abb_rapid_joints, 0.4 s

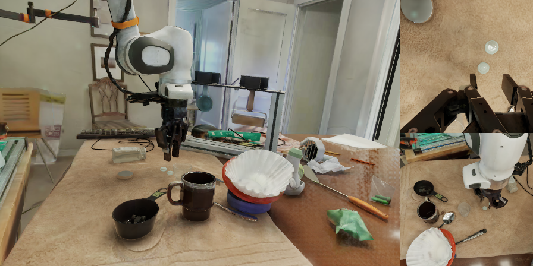R joints 0 20 0 -143 -3 163 58, 466 9 60, 0 0 -100, 82 57 0, 38. Camera 209 -652 295, 45 86 -22, 89 -45 7
MoveAbsJ [0.2,20.0,0.2,-142.8,-2.5,162.5,57.9], vmax, fine, tool0;
g_MoveTo 37.8;

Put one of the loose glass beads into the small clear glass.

MoveAbsJ [0.7,26.9,-0.3,-141.3,-2.6,167.8,58.6], vmax, fine, tool0;
g_MoveTo 38.2;
